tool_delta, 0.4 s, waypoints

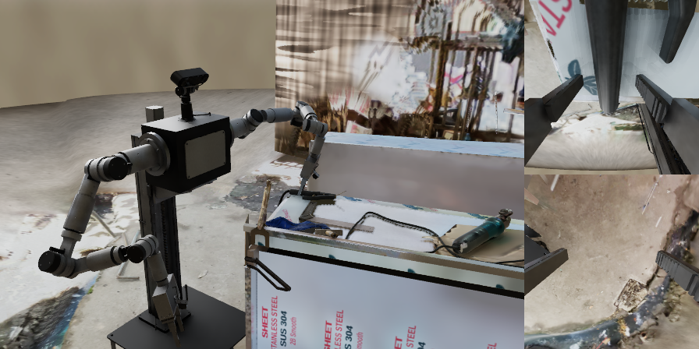R -257 964 1180, 27 95 -19, 6 -21 -98, 92. L 179 791 1959, -28 96 7, -30 -1 -95, 55. Base. Camera 819, 0 34 94, 100 0 0

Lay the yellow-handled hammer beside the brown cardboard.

R500500500 L497497439501498500537 B500500500
